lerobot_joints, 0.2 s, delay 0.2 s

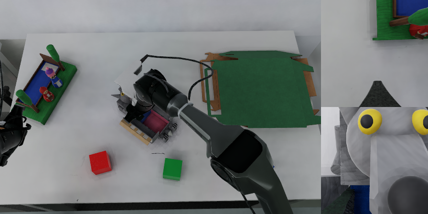R joints 44 132 -112 1 60 -9, 366 70 52, 16 20 -97, 79 -62 1, 47. L joints 18 63 -45 -8 47 -50, 253 361 160, 46 10 -88, 85 -33 41, 0. Camera 4 -3 850, 42 1 -91, 0 -100 -1
{"right_j1.pos": 44.4, "right_j2.pos": 132.1, "right_j3.pos": -111.9, "right_j4.pos": 1.3, "right_j5.pos": 60.4, "right_j6.pos": -9.3, "right_grip.pos": 50, "left_j1.pos": 18.1, "left_j2.pos": 62.7, "left_j3.pos": -44.6, "left_j4.pos": -7.7, "left_j5.pos": 47.2, "left_j6.pos": -49.9, "left_grip.pos": 0}

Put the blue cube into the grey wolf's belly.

{"right_j1.pos": 44.5, "right_j2.pos": 132.1, "right_j3.pos": -112.1, "right_j4.pos": 1.3, "right_j5.pos": 60.5, "right_j6.pos": -9.3, "right_grip.pos": 65, "left_j1.pos": 18.1, "left_j2.pos": 62.7, "left_j3.pos": -44.6, "left_j4.pos": -7.7, "left_j5.pos": 47.2, "left_j6.pos": -49.9, "left_grip.pos": 0}
